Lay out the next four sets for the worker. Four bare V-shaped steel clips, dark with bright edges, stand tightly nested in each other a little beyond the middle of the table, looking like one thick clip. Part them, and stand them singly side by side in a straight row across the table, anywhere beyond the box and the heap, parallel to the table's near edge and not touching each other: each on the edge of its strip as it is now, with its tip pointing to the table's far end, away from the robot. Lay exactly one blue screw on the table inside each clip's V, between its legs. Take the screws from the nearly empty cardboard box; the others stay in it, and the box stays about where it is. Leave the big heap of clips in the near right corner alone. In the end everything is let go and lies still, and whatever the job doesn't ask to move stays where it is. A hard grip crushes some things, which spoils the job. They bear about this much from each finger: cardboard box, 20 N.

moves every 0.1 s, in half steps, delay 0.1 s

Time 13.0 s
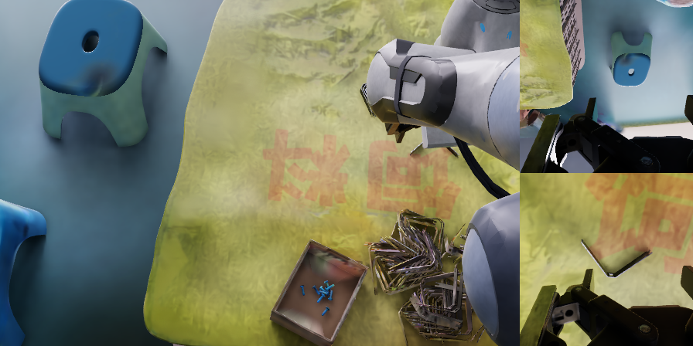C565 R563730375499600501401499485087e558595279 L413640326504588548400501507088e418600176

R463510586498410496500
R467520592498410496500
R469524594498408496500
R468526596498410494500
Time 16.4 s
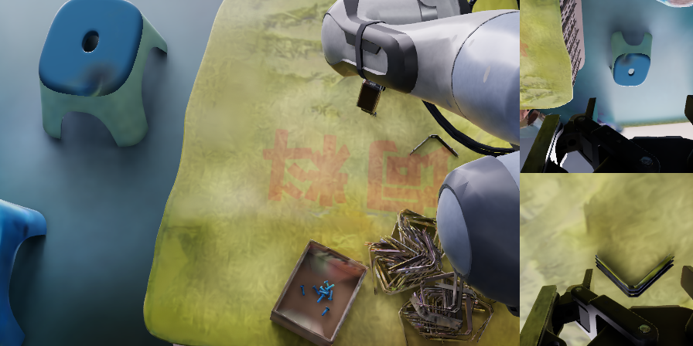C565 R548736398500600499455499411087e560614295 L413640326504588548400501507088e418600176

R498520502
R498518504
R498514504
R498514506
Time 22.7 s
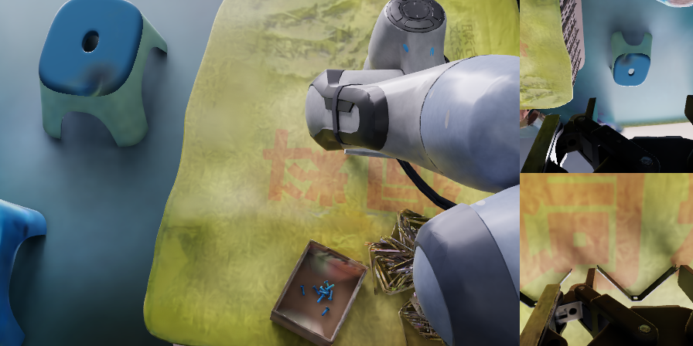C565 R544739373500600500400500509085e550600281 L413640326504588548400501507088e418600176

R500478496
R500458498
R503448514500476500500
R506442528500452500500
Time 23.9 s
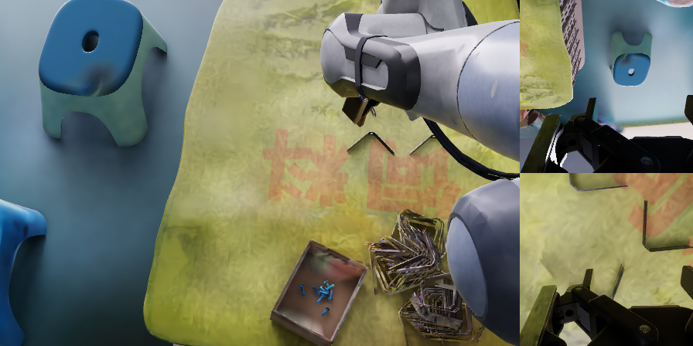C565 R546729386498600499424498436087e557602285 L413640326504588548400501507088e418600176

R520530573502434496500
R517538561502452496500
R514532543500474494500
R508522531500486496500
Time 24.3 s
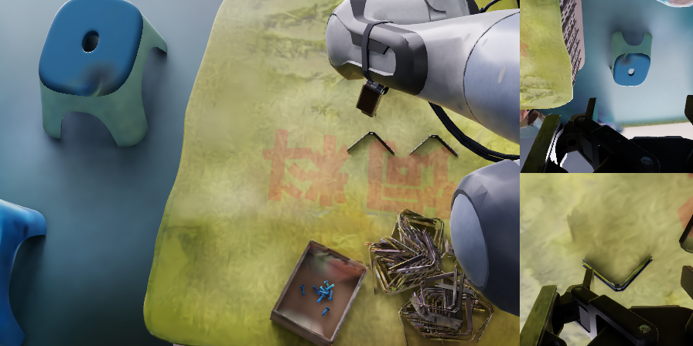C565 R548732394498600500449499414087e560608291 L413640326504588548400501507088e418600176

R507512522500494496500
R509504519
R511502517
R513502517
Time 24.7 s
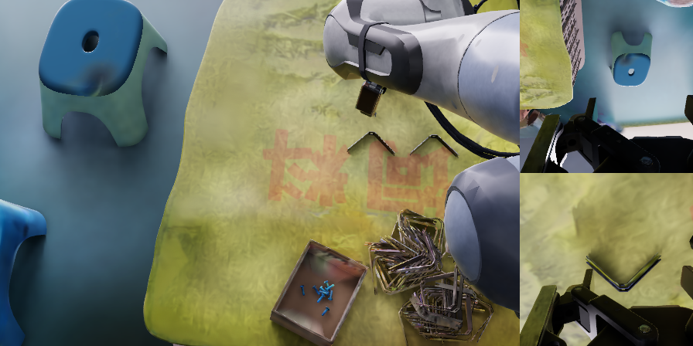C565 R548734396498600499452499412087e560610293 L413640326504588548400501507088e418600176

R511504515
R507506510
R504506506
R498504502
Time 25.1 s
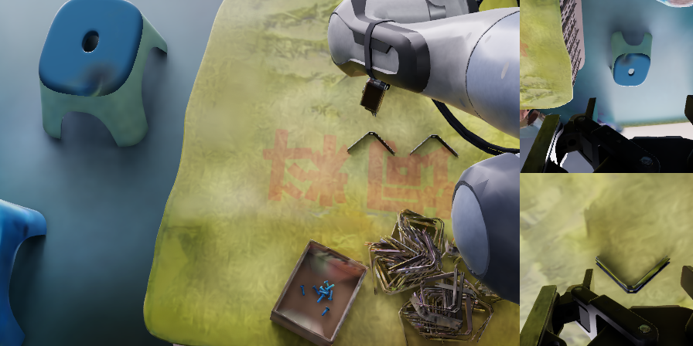C565 R549734398499600500454499411087e562611294 L413640326504588548400501507088e418600176

R496500500
R496498498
R498496498
R500496496
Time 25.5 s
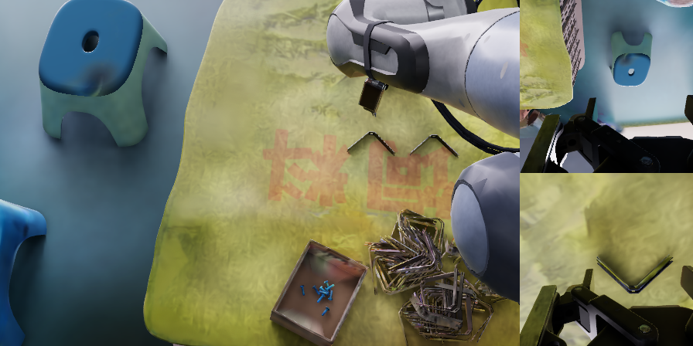C565 R549734398500600500453499412087e562612294 L413640326504588548400501507088e418600176

R500496496
R500496496
R500496496
R500496496
R500496496
R500504496
R500510498
R500514498
R500520498
R500526498
R502526498
R502524500
R500524502
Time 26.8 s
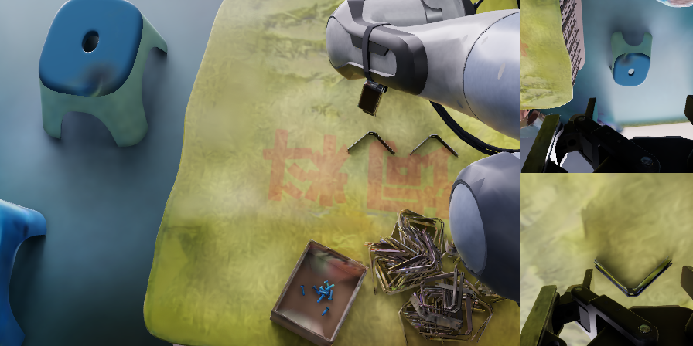C565 R549736397500600499453499412087e562613294 L413640326504588548400501507088e418600176

R500518504
R500516506
R500514508
R500512508
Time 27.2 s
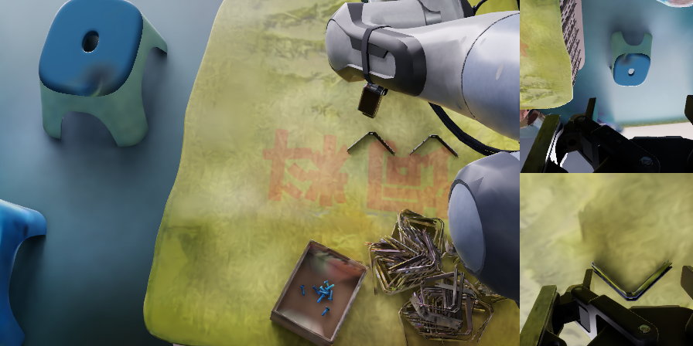C565 R549737397500600498453498412087e562613295 L413640326504588548400501507088e418600176

R500512508
R500512508
R500512508
R500510506
R500504504
hold
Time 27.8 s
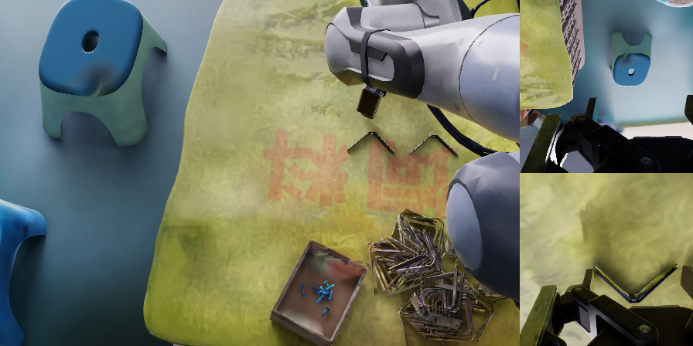C565 R549739398500600499453499412087e562614295 L413640326504588548400501507088e418600176

hold
R502496502
R502496500
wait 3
R502498500500500500476
R500498498500500500476
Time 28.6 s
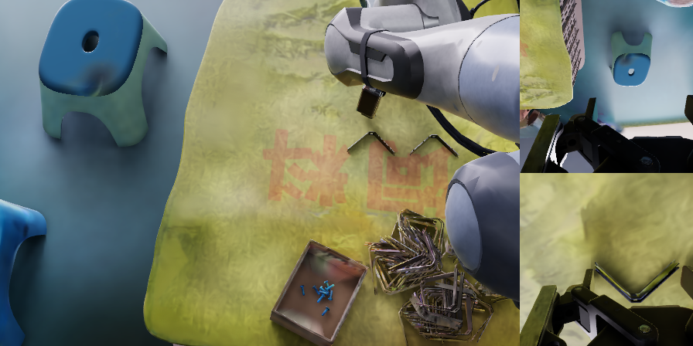C565 R549739398500600500453500412087e562614295 L413640326504588548400501507088e418600176

R500498498500500500477
R500500496500500500486
R498490498498500500486
R496480498498500500486
R492460498498504500490
R488442497498508500490
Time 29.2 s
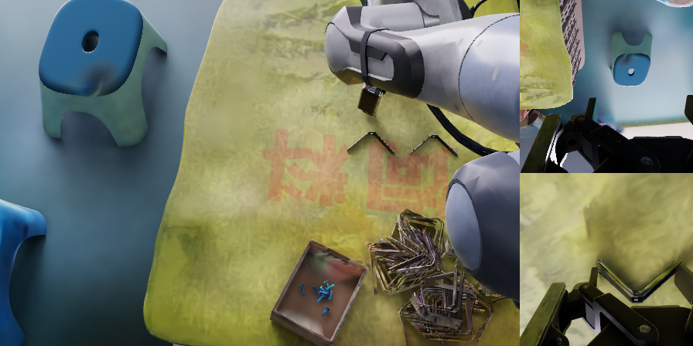C565 R549738399500600500452500412078e561614295 L413640326504588548400501507088e418600176

R467438476498534500490
R448442457498556500490
R430460434496572500490
R419478413496582502490
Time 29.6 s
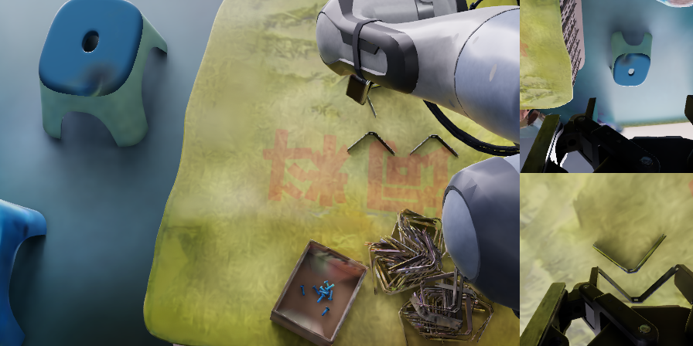C565 R544731399501600502437502423078e559611293 L413640326504588548400501507088e418600176

R417488405496586504490
R417492405498590506490
R421492409500590506490
R423492411502590506490
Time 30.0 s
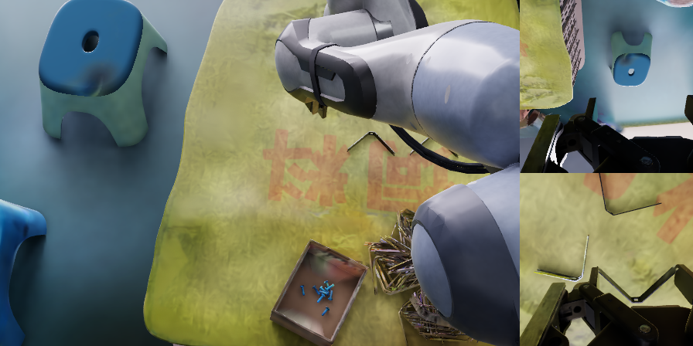C565 R531730388503600500410503457078e551606287 L413640326504588548400501507088e418600176

R432504420502584506490
R442516427500578508490
R465530448500554508490
R486538467500534508490
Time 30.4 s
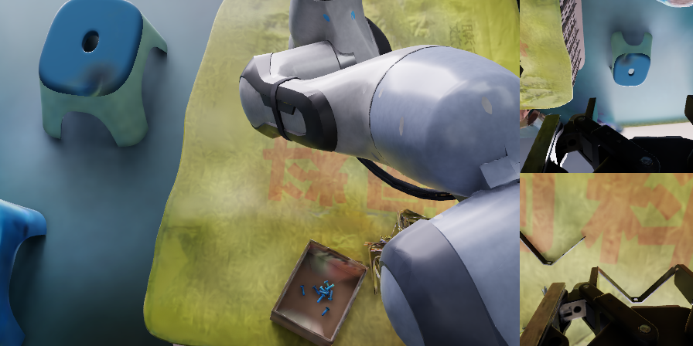C565 R519732378503600500400503498078e545603282 L413640326504588548400501507088e418600176

R499534482500518506490
R502530492500510506490
R500522496500506506490
R494516498500504506490
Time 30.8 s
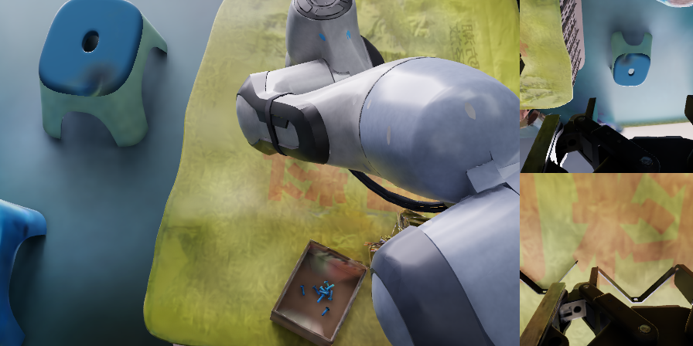C565 R519736375503600500400503507078e543603281 L413640326504588548400501507088e418600176

R494510498500504506490
R494508498500504506490
R492508498500504506490
R492508498500504506490
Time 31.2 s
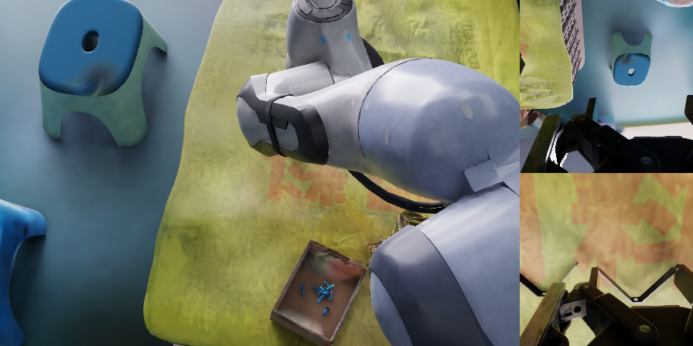C565 R519737375503600500400503508078e543604282 L413640326504588548400501507088e418600176

R494508498
R498506498
R498504498
hold
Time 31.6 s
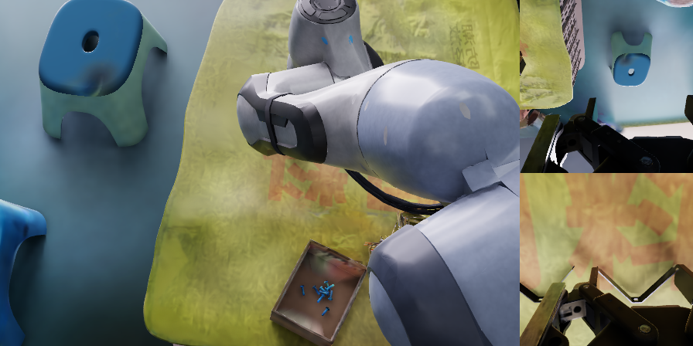C565 R518738375501600500401501510078e543604282 L413640326504588548400501507088e418600176

hold
hold
hold
R500498498500498500514
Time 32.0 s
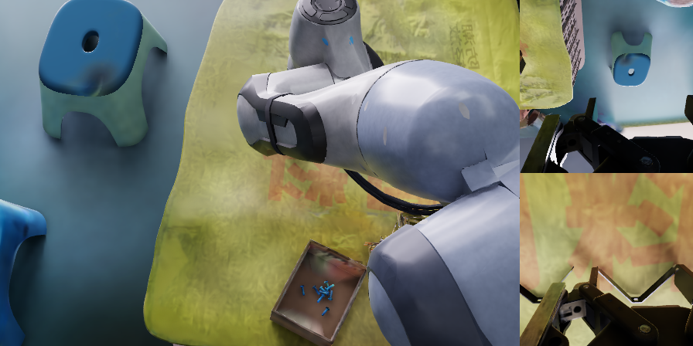C565 R518738375500600500400500510078e543604282 L413640326504588548400501507088e418600176

R500498498500500500510
R500498498500500500510
hold
R502478500
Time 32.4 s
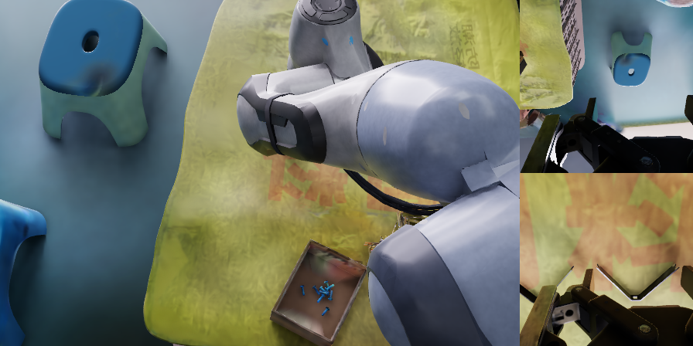C565 R518738375500600500400500509087e543604282 L413640326504588548400501507088e418600176

R504458500
R525450515500474500500
R546444531500448500500
R570456540498430500500
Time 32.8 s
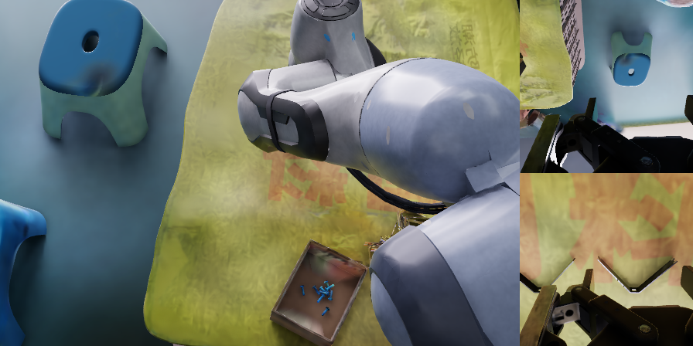C565 R519735376500600501400500502087e544603282 L413640326504588548400501507088e418600176

R587468549496422498500
R591480555496418498500
R587486559496414496500
R583492561496414496500
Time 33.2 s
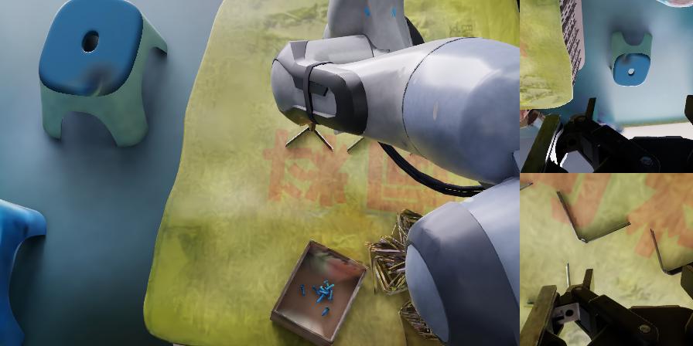C565 R531731383499600502407499463087e551603284 L413640326504588548400501507088e418600176

R578498565496414496500
R578506567496414496500
R578510569496416496500
R563522558498438496500
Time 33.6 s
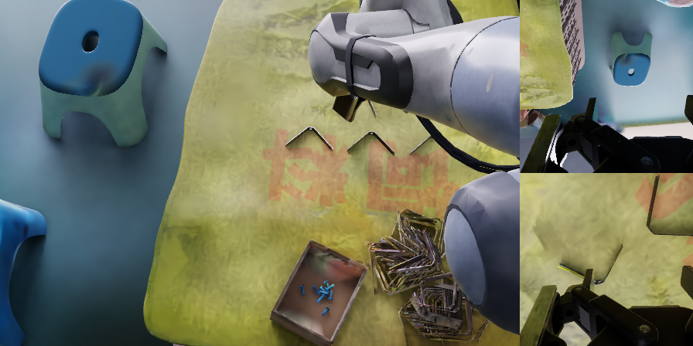C565 R543730391498600501433499426087e558605288 L413640326504588548400501507088e418600176

R545530547498458496500
R526526530498476496500
R511516521496488494500
R505504516498494496500
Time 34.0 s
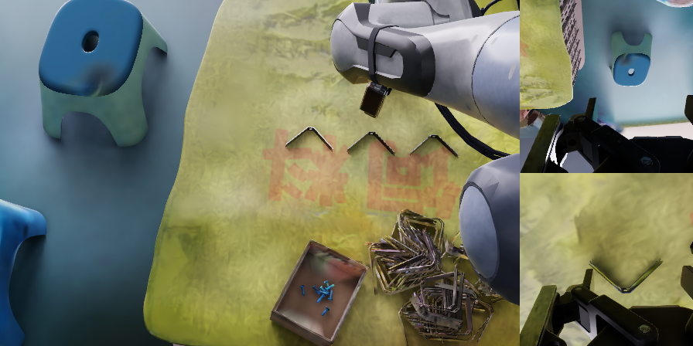C565 R549734395498600501451499413087e562609292 L413640326504588548400501507088e418600176

R507496514498496496500
R511494513498496496500
R513494513498498496500
R511498511
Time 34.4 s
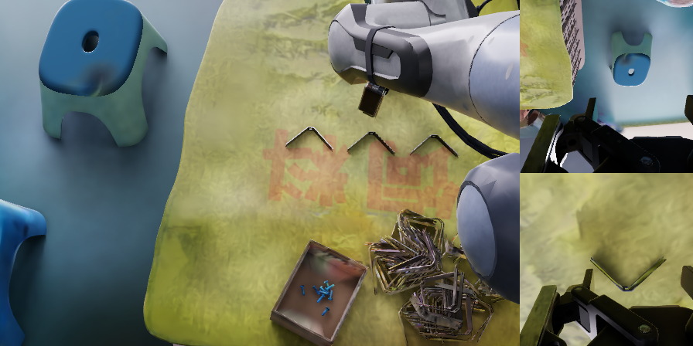C565 R549734396499600501453500412087e563610293 L413640326504588548400501507088e418600176

R510502509
R504504504
R500504500
R496502498
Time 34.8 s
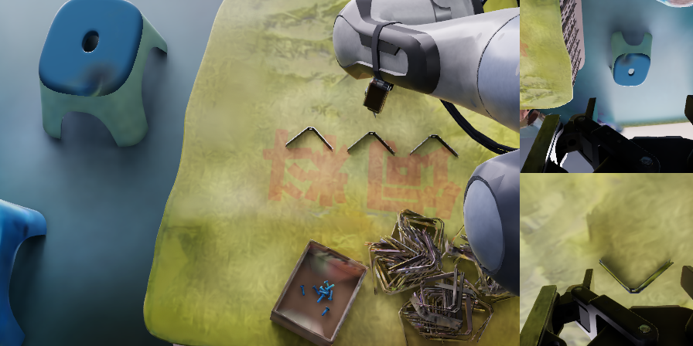C565 R551734398499600500453500411087e564611294 L413640326504588548400501507088e418600176

R496500498
R498498498
hold
hold
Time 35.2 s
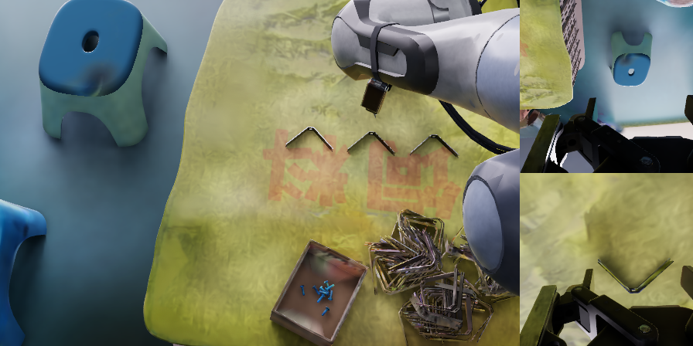C565 R550735397499600500453499412087e564612294 L413640326504588548400501507088e418600176

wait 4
R504504496500502498500
R506510494
R506512492500504498500
R506518492
R506524492
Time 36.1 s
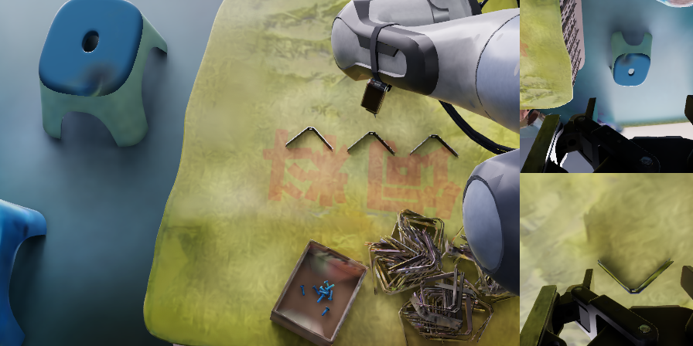C565 R550735397500600500451499413087e564612294 L413640326504588548400501507088e418600176

R506522494
R506522496
R506520500
R504516502
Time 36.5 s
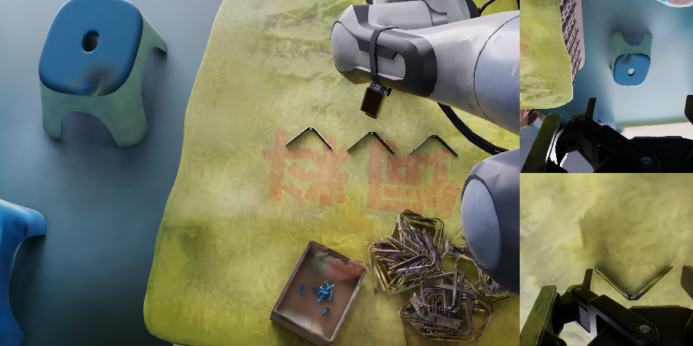C565 R550737396500600498451498413087e564612294 L413640326504588548400501507088e418600176

R504512504
R504510504
R504508504
R504508504
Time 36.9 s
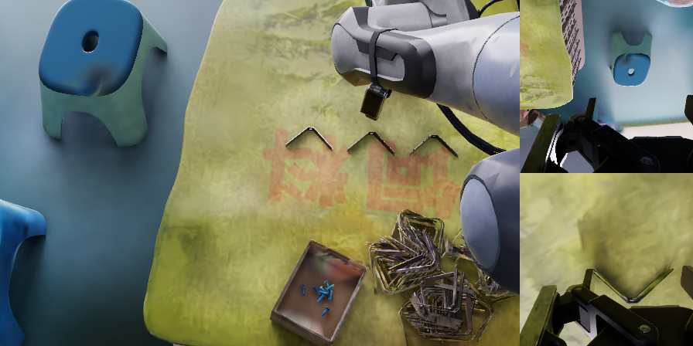C565 R550738396500600498451498413087e564613295 L413640326504588548400501507088e418600176

R504508502
R502506498
R500504498
hold
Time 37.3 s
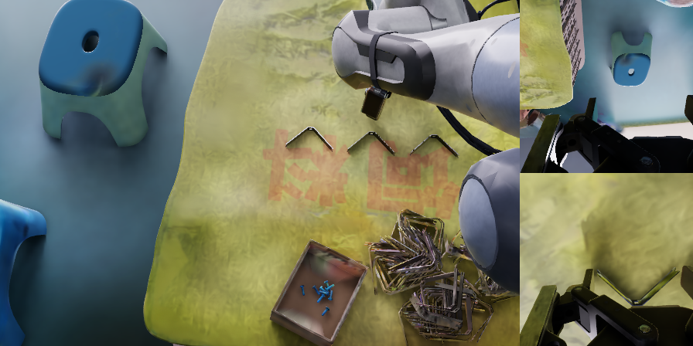C565 R551739397500600500451500413087e564613295 L413640326504588548400501507088e418600176

hold
hold
hold
hold
R500498498500502500476
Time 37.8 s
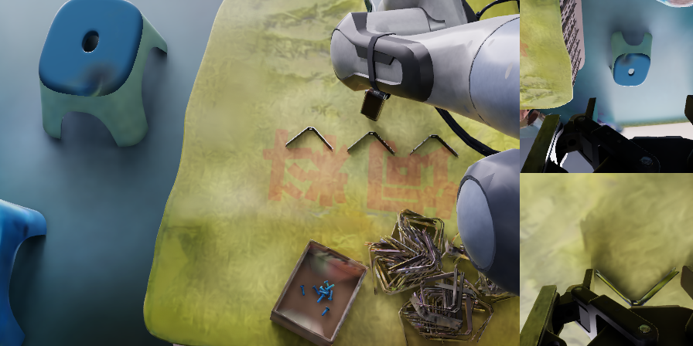C565 R551739397500600500451500413087e563613295 L413640326504588548400501507088e418600176

R500498498500502500476
R500498498500500500477
R500500498500500500486
R498488500500500500486
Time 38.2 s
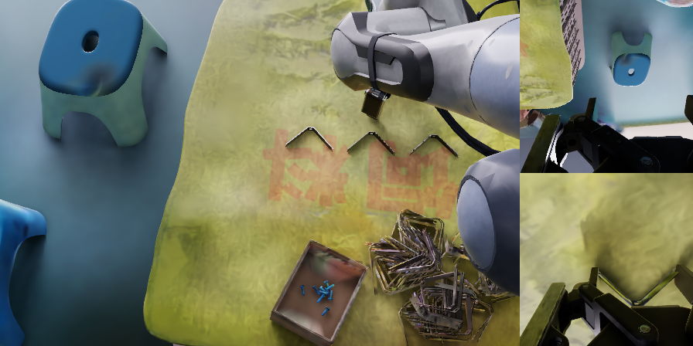C565 R551739397500600500450500413078e563613295 L413640326504588548400501507088e418600176

R496474502500500500486
R492452502500504500490
R488432503500508500490
R459430490498524500490
R433438474496540502490
R398458456496556502490
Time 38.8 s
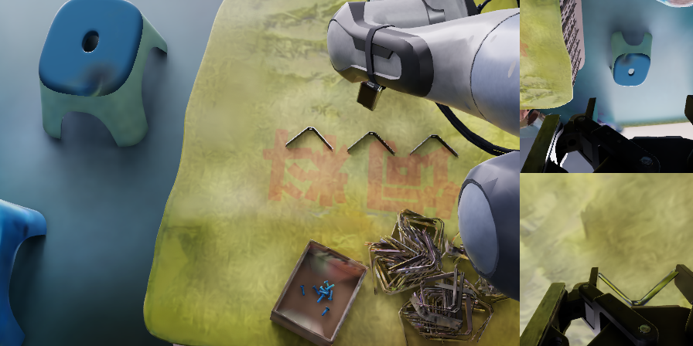C565 R548732398500600502444502417078e562611293 L413640326504588548400501507088e418600176

R377476443496564502490
R360488430496574502490
R352490425496580504490
R350490427498584506490
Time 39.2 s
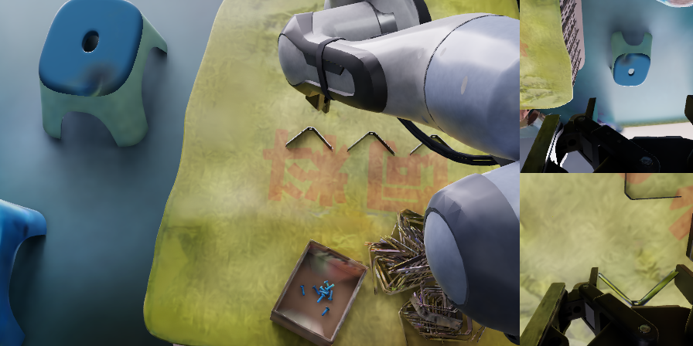C565 R529730391502600501419503441078e553608289 L413640326504588548400501507088e418600176

R354488431498584506490
R367488440500578506490
R379490445500572506490
R400502454498562508490
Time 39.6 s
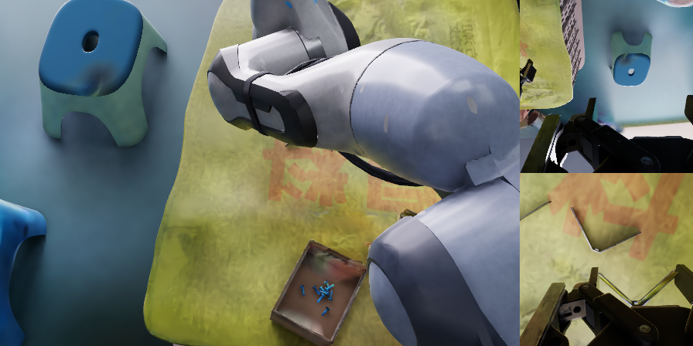C565 R506730382503600501402503479078e543607284 L413640326504588548400501507088e418600176

R418516461498556508490
R451534477498538506490
R475548491498524506490
R490550501498512506490
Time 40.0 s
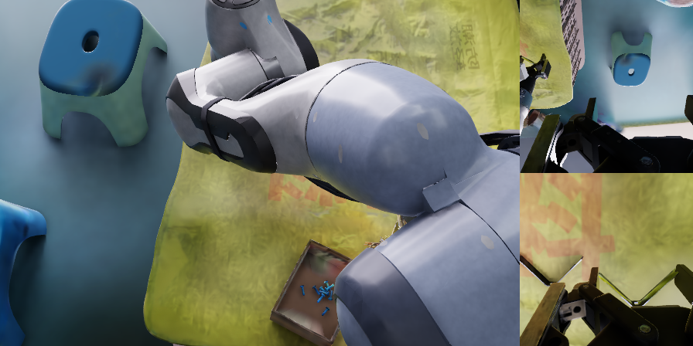C565 R494731376503600501400503505078e537607281 L413640326504588548400501507088e418600176

R496544506498508506490
R494528506498504506490
R490514505498504506490
R486504505498504508490
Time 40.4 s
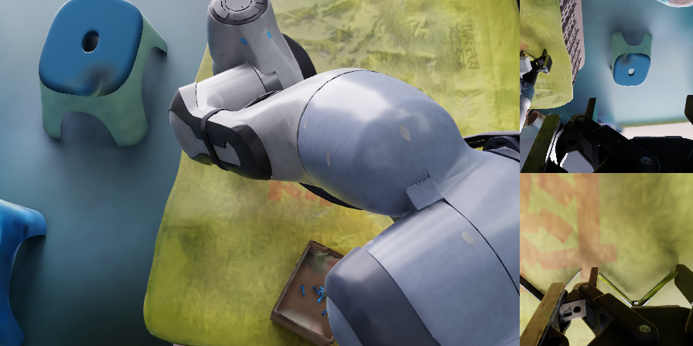C565 R494737375503600501400503508078e536610282 L413640326504588548400501507088e418600176

R486502505498504508490
R486502505498502506490
R488502505496502506490
R488502505498502506490
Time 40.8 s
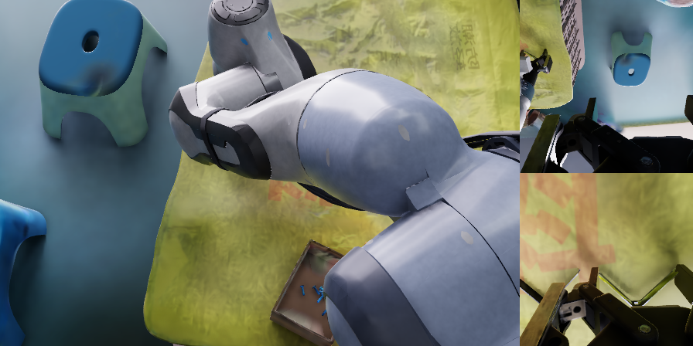C565 R494737375502600501400502509078e535610282 L413640326504588548400501507088e418600176

R492502506
R496504504
R500504502
hold
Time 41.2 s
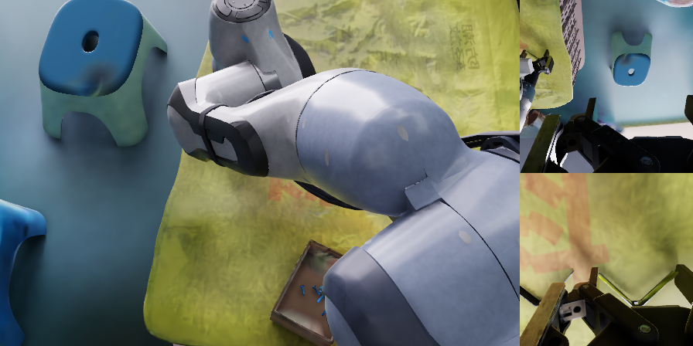C565 R492737376500600501401500510078e535611283 L413640326504588548400501507088e418600176

hold
hold
hold
hold
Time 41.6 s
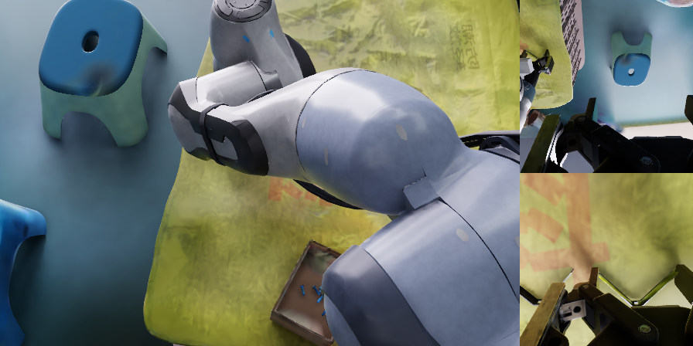C565 R493738376500600501400500509078e535611283 L413640326504588548400501507088e418600176

hold
hold
hold
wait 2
R498498498500500500514
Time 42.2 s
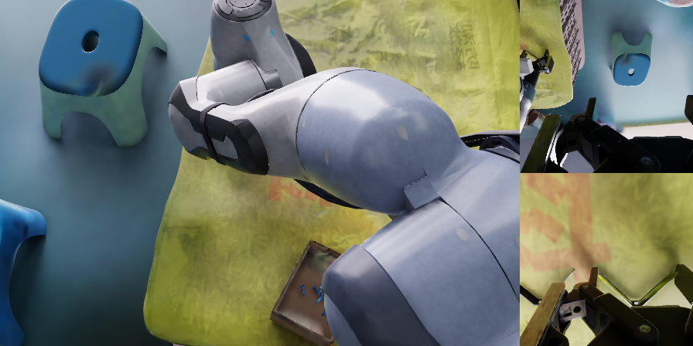C565 R493738376500600500400500509078e535611283 L413640326504588548400501507088e418600176

R498498498500500500510
R498498498500500500510
R498498498500500500505
R498482498
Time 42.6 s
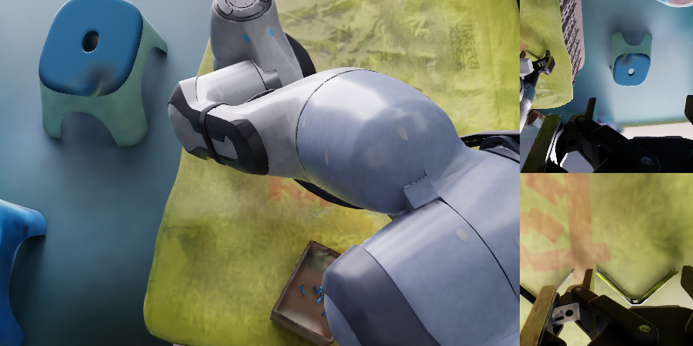C565 R493738376500600500400500509088e535611283 L413640326504588548400501507088e418600176

R500464500
R502432496498504498460
R504404494498510496460
R522396457498518492460
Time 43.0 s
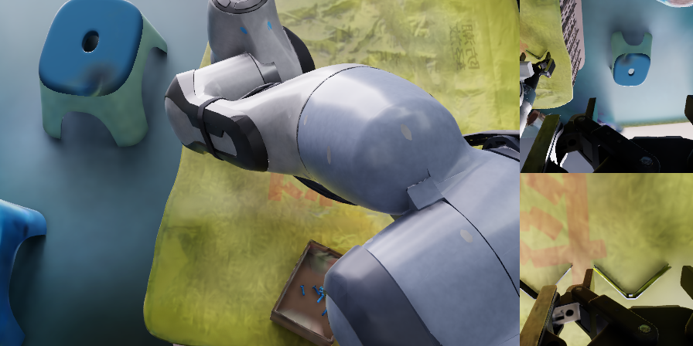C565 R492733376500600499400500509079e536609282 L413640326504588548400501507088e418600176

R543400422501526488460
R563434379501530484474
R579464346501532480483
R590486327501532480495
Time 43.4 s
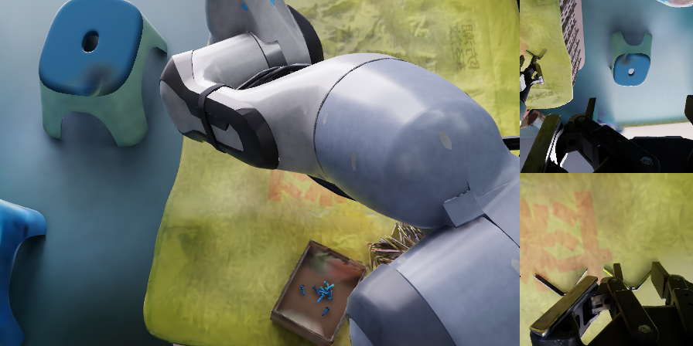C565 R494721368502600496402502521033e539600275 L413640326504588548400501507088e418600176

R592494325501532480500
R592496327503532482500
R590492331503532484500
R588490335505532486500
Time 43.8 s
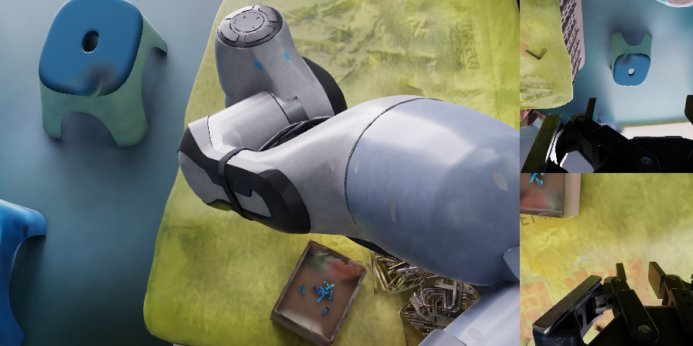C565 R504721344510599491407512536030e544588263 L413640326504588548400501507088e418600176

R585488339505530486500
R577488354505528488500
R570488368507524490500
R556490397506520492500
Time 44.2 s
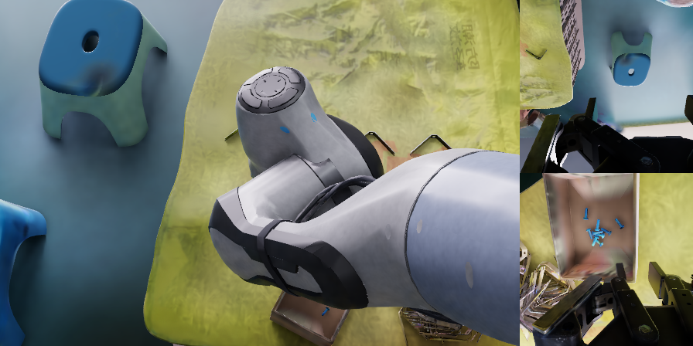C565 R515721322515598486415520549030e552581252 L413640326504588548400501507088e418600176

R545490420508516494500
R531492452508510496500
R519492475510504499500
R513494491510502499500
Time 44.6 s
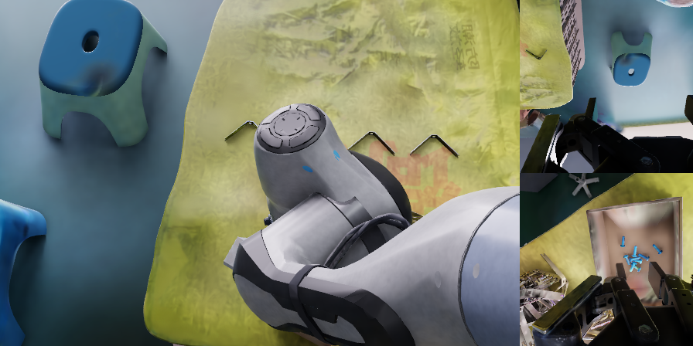C565 R520720310516597484420523555030e558577246 L413640326504588548400501507088e418600176

R510496497510500499500
R510496499510500499500
R510496499510500499500
R508496496508502498500
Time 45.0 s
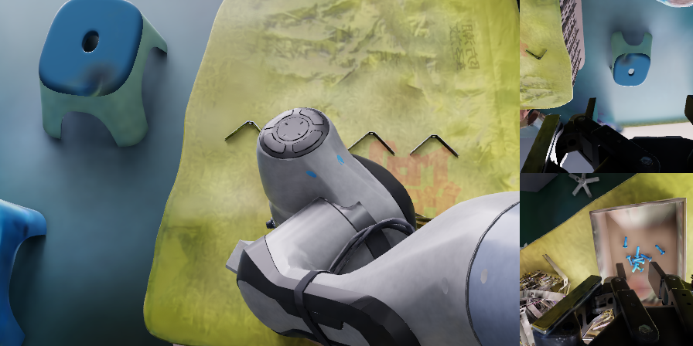C565 R521720310517597485420522555030e559577245 L413640326504588548400501507088e418600176

R506494494
R502494498
R502496500
hold
